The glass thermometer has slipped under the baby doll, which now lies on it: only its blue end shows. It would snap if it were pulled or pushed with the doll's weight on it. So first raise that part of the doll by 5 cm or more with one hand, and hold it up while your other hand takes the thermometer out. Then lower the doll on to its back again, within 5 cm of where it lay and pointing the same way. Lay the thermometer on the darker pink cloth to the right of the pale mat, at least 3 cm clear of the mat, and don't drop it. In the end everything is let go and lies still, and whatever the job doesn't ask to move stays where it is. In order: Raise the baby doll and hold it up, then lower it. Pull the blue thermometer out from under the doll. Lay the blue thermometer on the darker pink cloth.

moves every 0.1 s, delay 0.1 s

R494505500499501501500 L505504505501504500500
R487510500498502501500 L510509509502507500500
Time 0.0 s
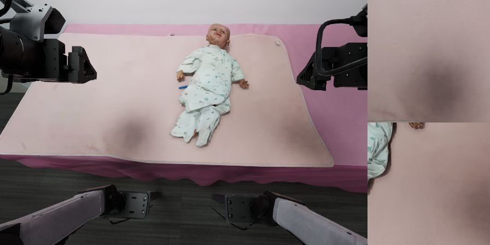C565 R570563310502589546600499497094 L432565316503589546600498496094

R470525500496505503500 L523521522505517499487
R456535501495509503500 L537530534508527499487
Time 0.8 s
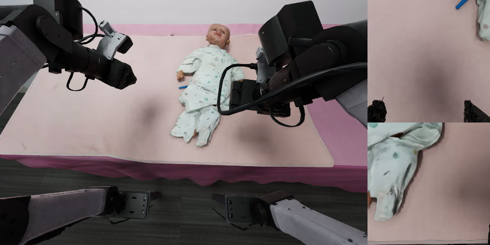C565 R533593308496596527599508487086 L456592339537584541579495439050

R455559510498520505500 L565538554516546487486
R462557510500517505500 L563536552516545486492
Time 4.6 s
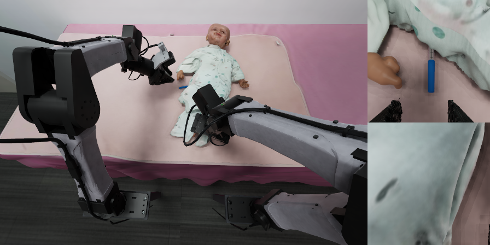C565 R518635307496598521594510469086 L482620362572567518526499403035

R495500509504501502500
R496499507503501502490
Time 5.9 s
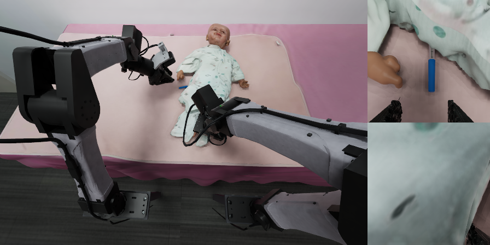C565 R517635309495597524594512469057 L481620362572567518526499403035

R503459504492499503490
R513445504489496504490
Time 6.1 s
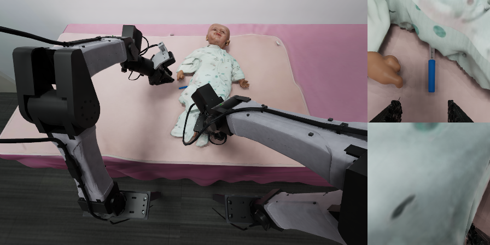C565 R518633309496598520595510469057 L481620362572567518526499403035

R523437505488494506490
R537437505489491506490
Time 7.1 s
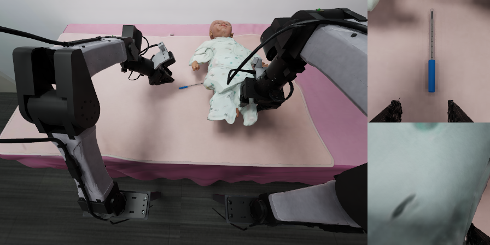C565 R549604316492600497599507488057 L481620362572567518526499403035

R500485496498496504490
R497487495499497504490
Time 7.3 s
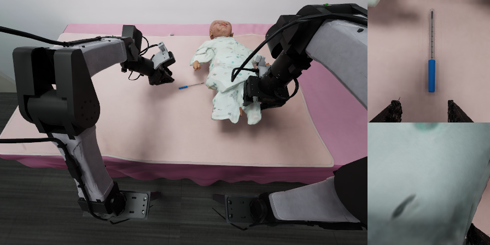C565 R550603316492600496599507489057 L481620362572567518526499403035

R496487495499498505490
R496487495499498505490
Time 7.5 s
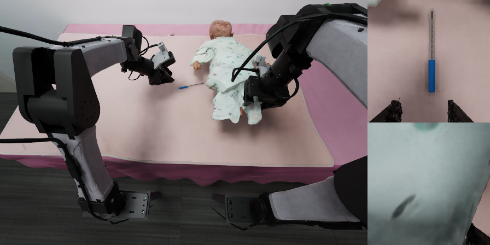C565 R550603316493600496599507489057 L481620362572567518526499403035

R496487495499498505490
R495488495499498505490
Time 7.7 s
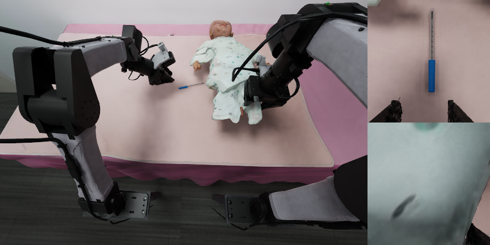C565 R551602317493600496599507490057 L481620362572567518526499403035

R494489495499498505490
R493492495499498504490
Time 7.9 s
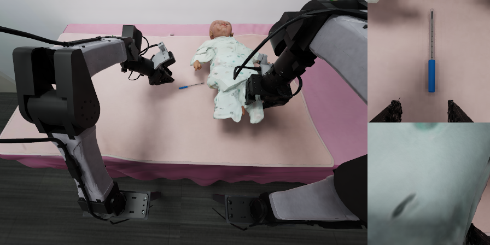C565 R551601316492600495599507489057 L481620362572567518526499403035

R493495495499498504490
R493498497500498503490
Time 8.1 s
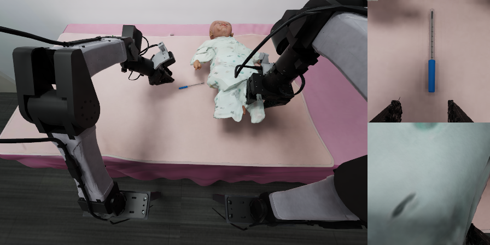C565 R551600316491600495599508489057 L481620362572567518526499403035

R494498497500498503490
R496499497
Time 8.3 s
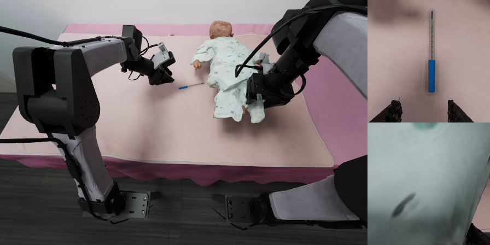C565 R551600316490599495599509489057 L481620362572567518526499403035

R497499498
R498499499
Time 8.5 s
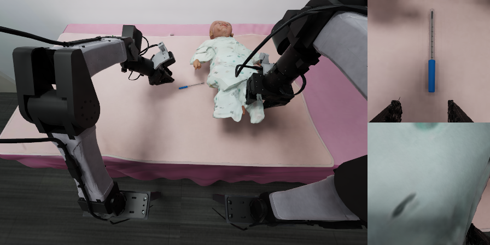C565 R550600315489599494599510489057 L481620362572567518526499403035

R499499499
hold
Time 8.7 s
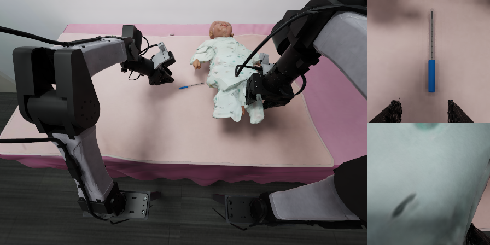C565 R550600315489599494599510489057 L481620362572567518526499403035

hold
L513511502
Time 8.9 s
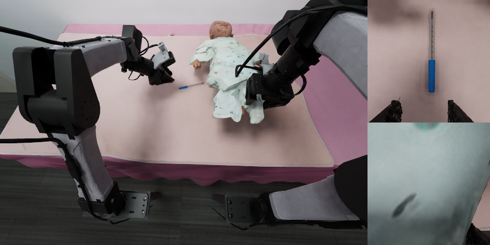C565 R550600315489599494599510489057 L481620362572567518526499403035

L526522503
L533534504
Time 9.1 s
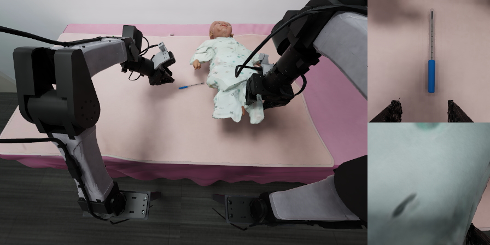C565 R550600315489599494599510490057 L483621362572567518526499403035

L534544506
L522547508
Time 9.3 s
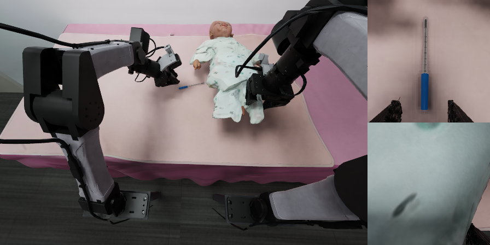C565 R550600315489599494599510490057 L490623361572567518524500403035

L510547508
L503538508
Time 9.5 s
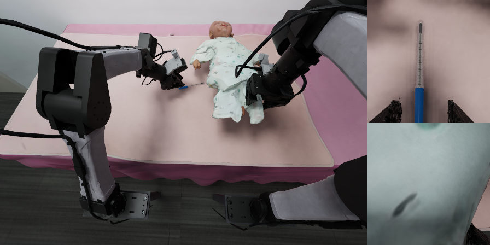C565 R550600315489599494599510490056 L492630361572567517524499403035

L502529507
L502523506
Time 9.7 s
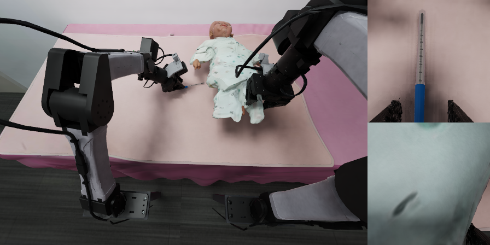C565 R550600315489599494599510491056 L492631362572567519525500403035

L502521503
L502522501
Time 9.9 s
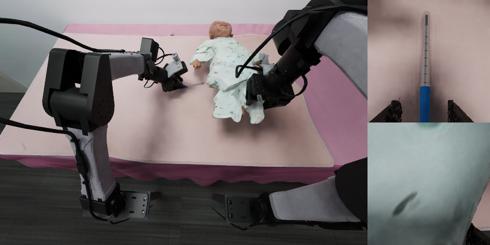C565 R550600315489599494599510491056 L493631363572566520526501403035

R500500502 L501522500
R500501502 L501522500497500501500
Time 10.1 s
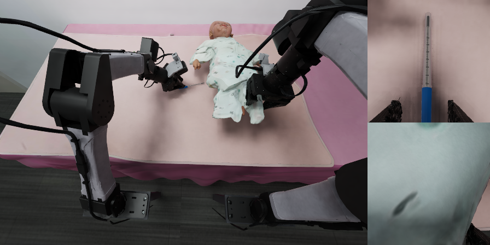C565 R550600315489599494599511491056 L493631363572566520526501403035

L501522500497500501500
L501519500497500501465
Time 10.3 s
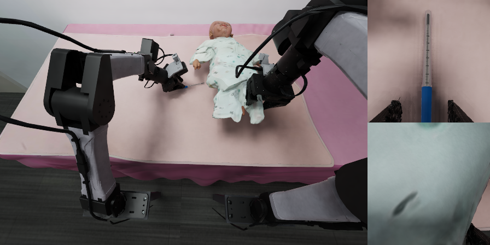C565 R550600315489599494599511491056 L493635363572567519526499403035

L502510501499500500465
R500500502 L502500502501500500488
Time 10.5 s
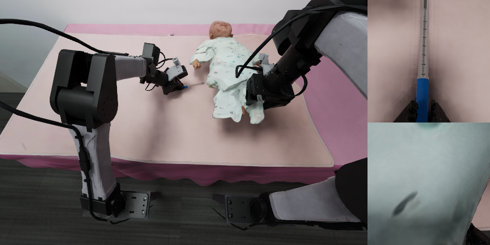C565 R550600315489599494599511491056 L492637363572567518526498403007

L501499501500501500494
L501499501500501500494
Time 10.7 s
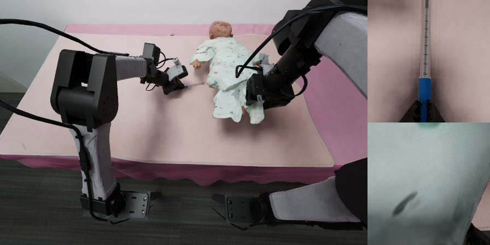C565 R550600315489599494599511491056 L493637363572567518526498403007

L500499501500500500494
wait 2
L496494500
L491489498
L474486493
L459483488
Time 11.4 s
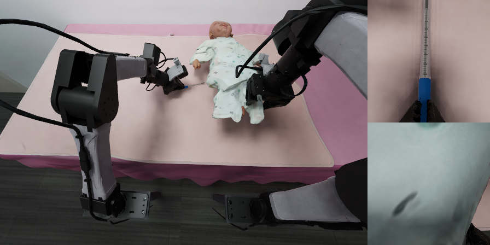C565 R550600315489599494599511491056 L493637363572567518525499403007

L446470478500504500494
L438458467500506500494
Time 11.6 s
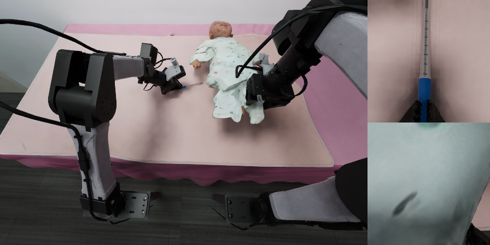C565 R550600315489599494599511491056 L485637362571568518526498403007

L445442456501511499494
L457431448501515497494
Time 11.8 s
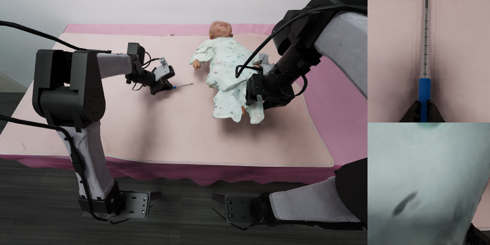C565 R550600315489599494599511491056 L474633359570570517525498403007

L467429444501517496494
L471431445500517496494
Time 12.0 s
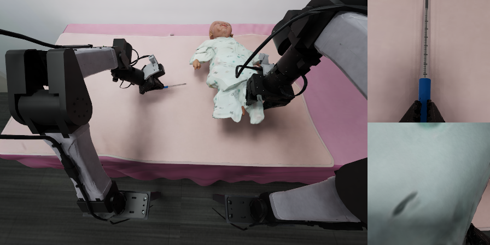C565 R550600315489599494599511491056 L468625353571570512518498402007

L478441455501514495494
L484450462501511495494
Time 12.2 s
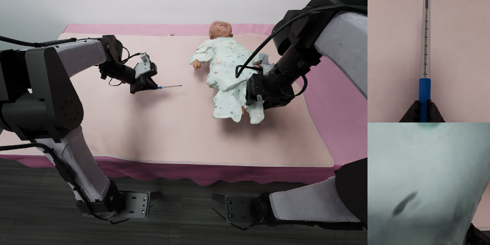C565 R550600315489599494599511491056 L463618348571570507512499401007

L493462470500508495494
L498468478500505495494
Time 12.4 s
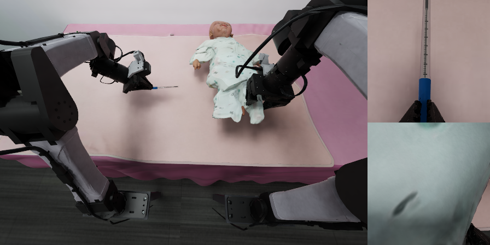C565 R550600315489599494599511491056 L462616345572570504507498400007

L500471484501503496494
L500472488502501496494
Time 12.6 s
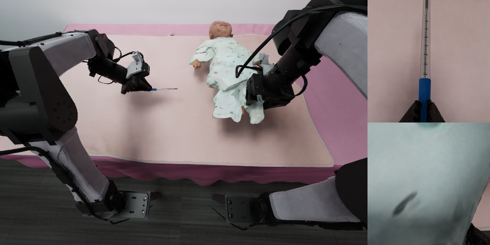C565 R550600315489599494599511491056 L462615344572570502505497400007

L500473490502500496494
L500473491502500496494
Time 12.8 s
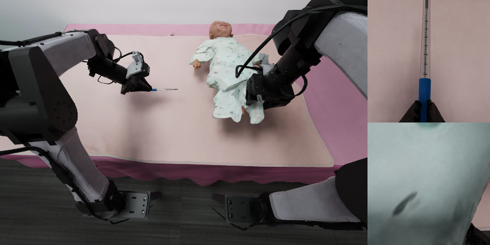C565 R550600315489599494599511491056 L462615343572569501504497400007

L500476492502500496494
L499482494501500497494
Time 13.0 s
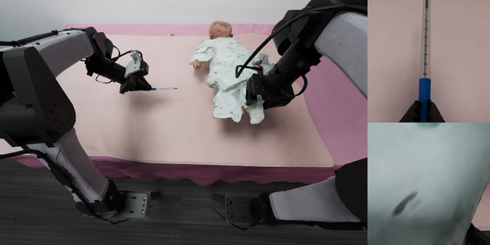C565 R550600315489599494599511491056 L462611342573568502504499400007

L500491496
L500498498
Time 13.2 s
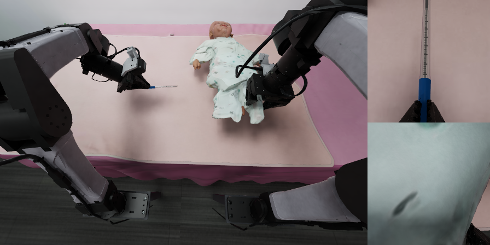C565 R550600315489599494599511491056 L462608341574567503504499400007

hold
L500502500
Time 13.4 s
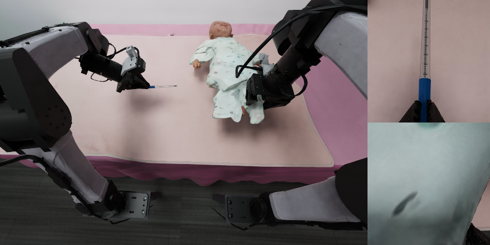C565 R550600315489599494599511491056 L462608341575567502504499400007

L500502501
L500502501
L500502501
L500502501
L500502501
L500502501
L500502501
R495503499501502500490 L500502501
R490506498501503500490 L500502501
R475515494503506500490 L500502501
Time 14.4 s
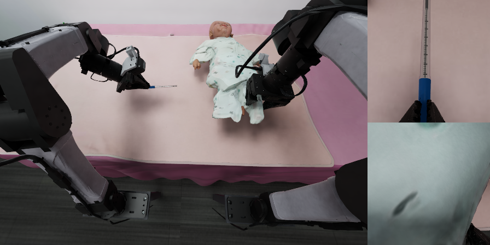C565 R549600315489599494599511490056 L462608341575567502504499400007

R464523492505509500490 L500502501
R454530491507512500490 L500502501
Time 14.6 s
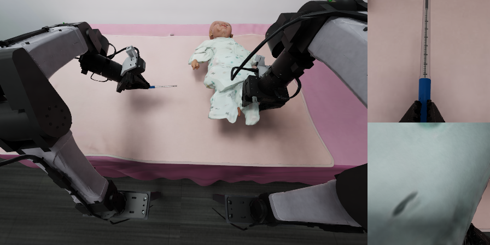C565 R544603313489599496599510487056 L462608341575567502504499400007

R449532494509514500490 L500502501
R450535497511515499490 L500502501
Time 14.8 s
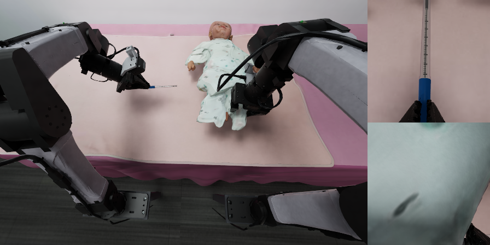C565 R535609311489599499598511483056 L462608341575567502504499400007

R452537500513516498490
R461542504515516497490
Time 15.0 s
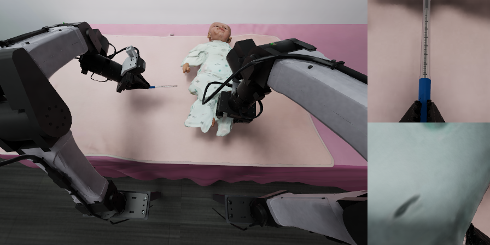C565 R526615308489599502597511479056 L462608341575567502504499400007

R468546508517516496490
R482544512519513495490
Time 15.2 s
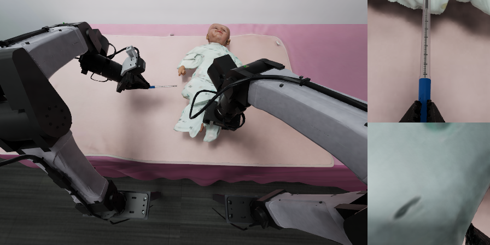C565 R519622306490599507596512475056 L462608341575567502504499400007

R492541514519511494490
R501532516516510494490
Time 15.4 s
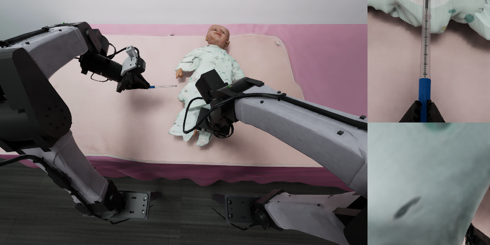C565 R516629305490599512596513474056 L462608341575567502504499400007

R505525518514509495490
R507516519511508495490
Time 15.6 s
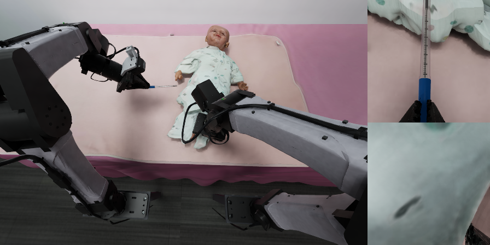C565 R515632304492599515596512474056 L462608341575567503504499400007

R506511520510508496490
R505508521510508497525
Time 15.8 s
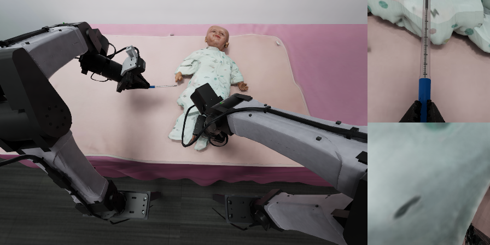C565 R516633304493599516596511474056 L462608341575567503504499400007

R505507520510508497525
R506507520509508497521
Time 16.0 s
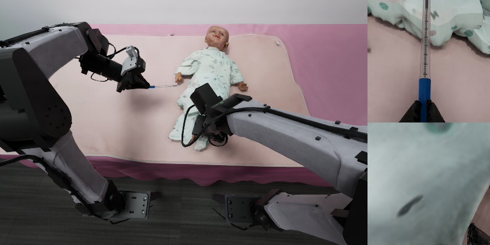C565 R514632307490597520595515474079 L462608341575567503504499400007

R513510509504508494500
R515511505502507493500
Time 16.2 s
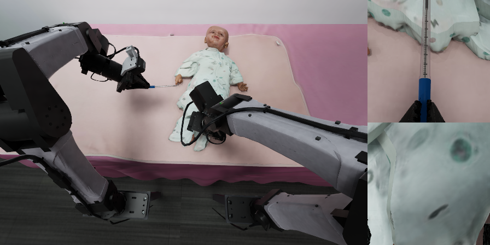C565 R513632308489597522595517472079 L462608341575567503504499400007

R515511504502505493500
R514510503502503493500
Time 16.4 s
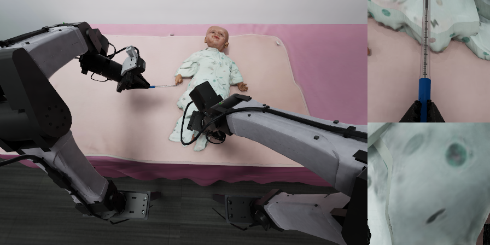C565 R514633309491597524594516470079 L462608341575567503504499400007

R511507500501502494500
R508497498500501496500
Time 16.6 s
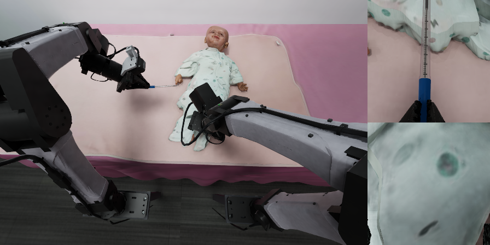C565 R515634310493596526594515469079 L462608341575567503504499400007

R507487496498501497500
R505467495498500498500
